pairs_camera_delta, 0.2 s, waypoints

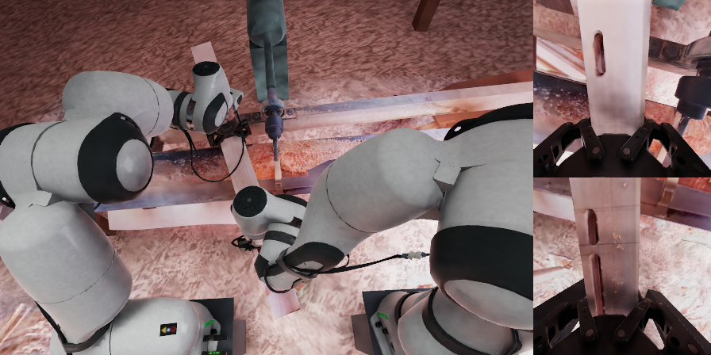R -1 205 878, 9 45 89, 95 -30 5, 79. L -120 -115 1034, 9 45 89, 95 -31 6, 83. Camera 910, -9 -45 -89

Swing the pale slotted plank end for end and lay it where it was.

R: position x=-5 y=+2 z=+13 rotation rx=+0.4 ry=+0.0 rz=+0.1 grip=-24 | L: position x=+3 y=+6 z=+21 rotation rx=+0.3 ry=+0.1 rz=+0.6 grip=-28
